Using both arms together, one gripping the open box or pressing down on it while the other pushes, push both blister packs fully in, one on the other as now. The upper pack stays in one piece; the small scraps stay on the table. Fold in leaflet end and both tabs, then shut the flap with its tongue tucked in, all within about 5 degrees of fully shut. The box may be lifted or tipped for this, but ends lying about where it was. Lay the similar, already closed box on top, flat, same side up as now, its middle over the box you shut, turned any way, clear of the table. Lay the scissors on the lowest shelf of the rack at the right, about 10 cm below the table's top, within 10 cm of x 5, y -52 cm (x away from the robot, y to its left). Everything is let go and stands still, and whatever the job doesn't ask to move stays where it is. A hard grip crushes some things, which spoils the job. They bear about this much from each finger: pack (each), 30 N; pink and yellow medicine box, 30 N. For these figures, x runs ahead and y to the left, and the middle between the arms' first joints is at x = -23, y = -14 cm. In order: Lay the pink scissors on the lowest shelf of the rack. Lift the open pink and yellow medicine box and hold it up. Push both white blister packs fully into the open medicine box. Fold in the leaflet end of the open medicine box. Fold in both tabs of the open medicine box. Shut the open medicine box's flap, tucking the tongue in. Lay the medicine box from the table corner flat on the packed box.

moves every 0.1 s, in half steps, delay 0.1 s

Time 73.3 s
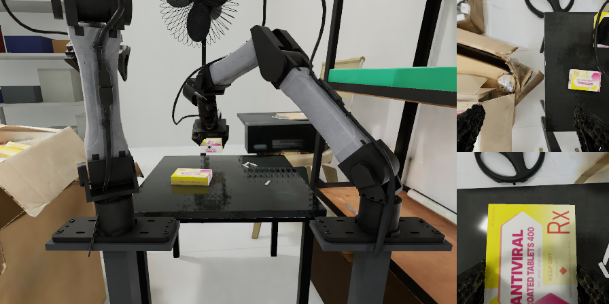C515 R486556473505586550600499493072 L423499424501588548600500499088

R504496500
R503496501
R501496502
hold
hold
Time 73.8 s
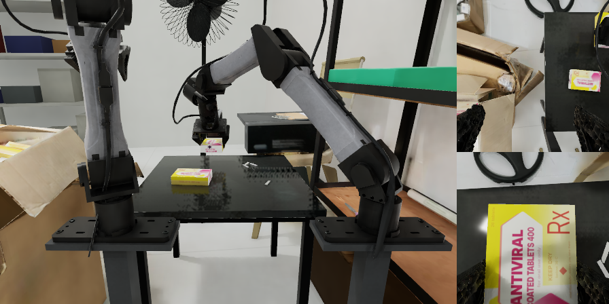C515 R487556473505586550600499492072 L423499424501588548600500499088

hold
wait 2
R493500476
R485500451
R469498419
R449492400
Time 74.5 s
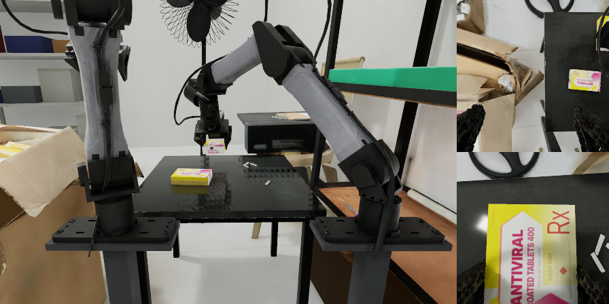C515 R489557467508587548600496491072 L423499424501588548600500499088

R435492389506498506500
R438494390507500508500
R447498394506504506500
R454500397506506506500
R462508416505506504500
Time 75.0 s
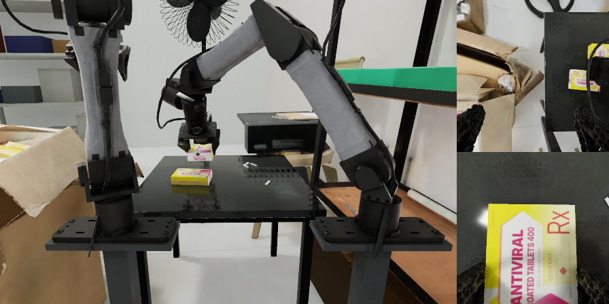C515 R478555443505587550600498494072 L423499424501588548600500499088

R472516428502506503500
R486526457501506502500
R494532474
R496534489
R492536498
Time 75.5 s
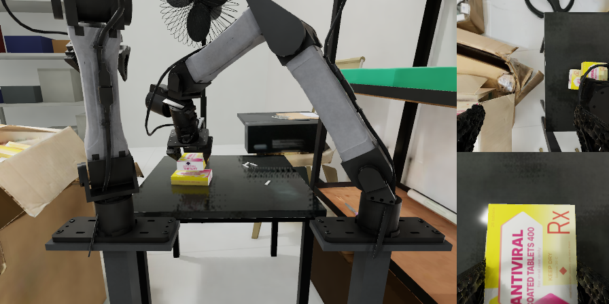C515 R475558433505587550600498492072 L423499424501588548600500499088

R490528499
R490524499
R492522498
R494522497
R495522496
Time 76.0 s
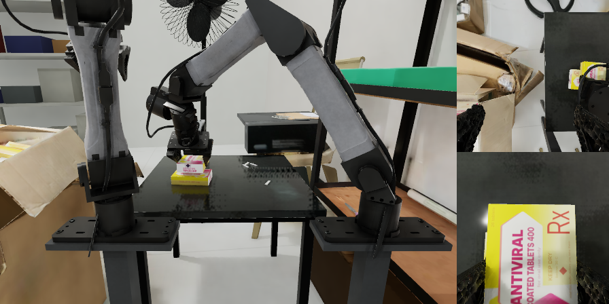C515 R475559434504586551600501491072 L423499424501588548600500499088

R495522496
R497522495
R500522496
R502520496
R503514498
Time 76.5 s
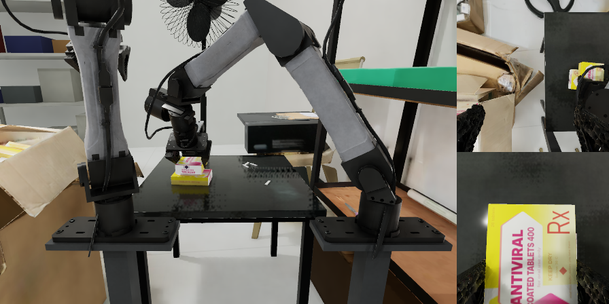C515 R474561433504586551600500492072 L423499424501588548600500499088

R502506499
hold
hold
hold
R500500500500500500522
R500500500500500500522
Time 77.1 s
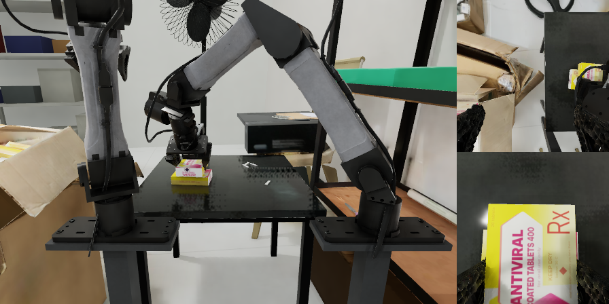C515 R474562433505586551600499492080 L423499424501588548600500499088

R500500500500500500513
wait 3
R500480500
R500460500
R500432500
R498404501
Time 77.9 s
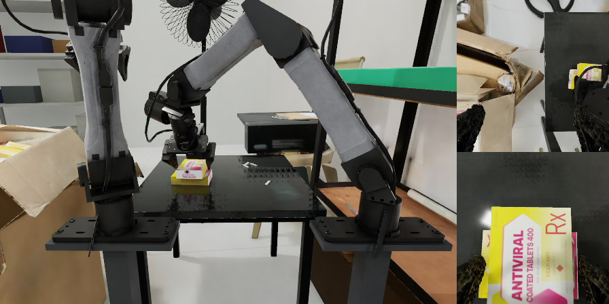C515 R474561433505586551600499492093 L423499424501588548600500499088

R511388496
R528380488
R563378473
R584378465
R588398465
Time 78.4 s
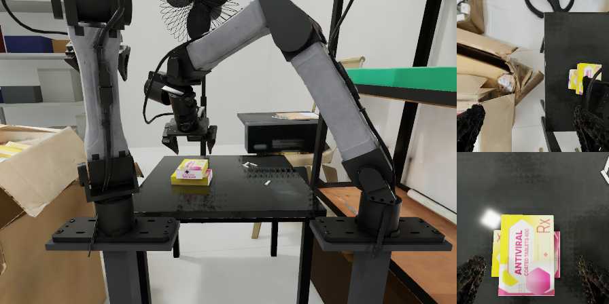C515 R478545431504586551600501492093 L423499424501588548600500499088

R582424466
R554456482
R539478491497500495500
R526484497
R524484498
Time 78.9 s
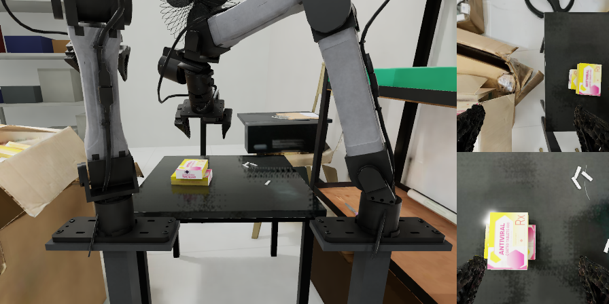C515 R485537427503586552600502491093 L423499424501588548600500499088

R522484499
R522482499
R520482498
R511482496
R505488497
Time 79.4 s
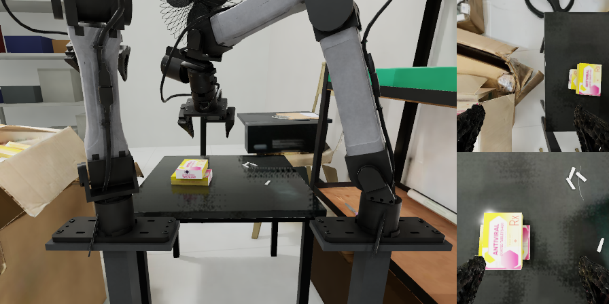C515 R488536427505586551600500491093 L423499424501588548600500499088

R501496497
hold
R497504499
R497504499
R497504499
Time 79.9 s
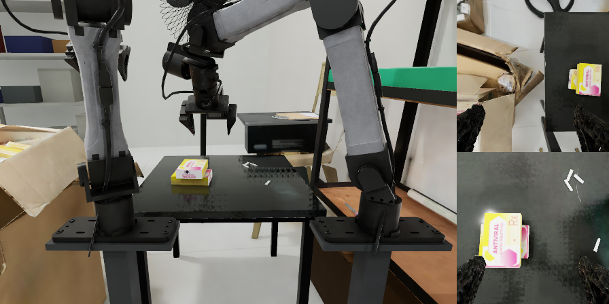C515 R488535427504586551600500491093 L423499424501588548600500499088

hold
hold
hold
hold
hold
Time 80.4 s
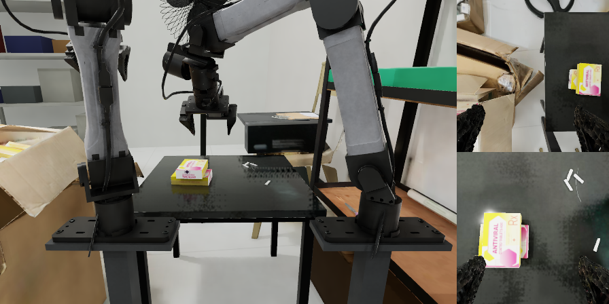C515 R488535427505586551600500491093 L423499424501588548600500499088

hold
hold
hold
hold
hold
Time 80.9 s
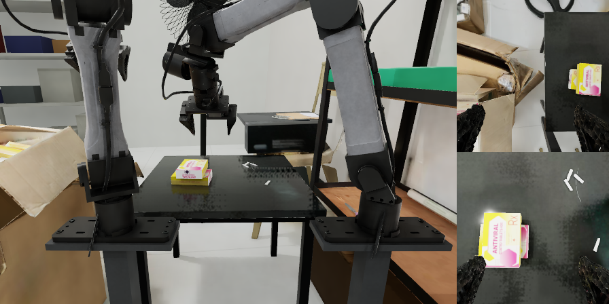C515 R488535427505586551600500491093 L423499424501588548600500499088

done
